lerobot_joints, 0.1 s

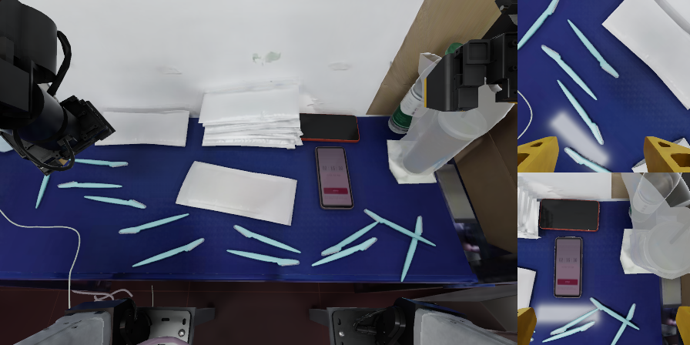R joints -12 78 98 -83 -6 -11, 283 -271 300, 47 1 -88, 2 -100 0, 94. L joints 4 75 71 -64 -18 -37, 282 301 195, 33 33 -88, 70 -71 0, 55. Camera 52 -1 541, 45 1 -89, 0 -100 -1
{"right_j1.pos": -11.6, "right_j2.pos": 77.8, "right_j3.pos": 97.9, "right_j4.pos": -82.7, "right_j5.pos": -5.6, "right_j6.pos": -10.9, "right_grip.pos": 100, "left_j1.pos": 4.0, "left_j2.pos": 74.8, "left_j3.pos": 70.5, "left_j4.pos": -64.2, "left_j5.pos": -17.7, "left_j6.pos": -37.5, "left_grip.pos": 58}

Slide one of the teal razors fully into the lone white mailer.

{"right_j1.pos": -11.6, "right_j2.pos": 77.8, "right_j3.pos": 97.9, "right_j4.pos": -82.7, "right_j5.pos": -5.6, "right_j6.pos": -10.9, "right_grip.pos": 100, "left_j1.pos": 3.3, "left_j2.pos": 78.8, "left_j3.pos": 67.8, "left_j4.pos": -61.9, "left_j5.pos": -23.1, "left_j6.pos": -52.8, "left_grip.pos": 51}
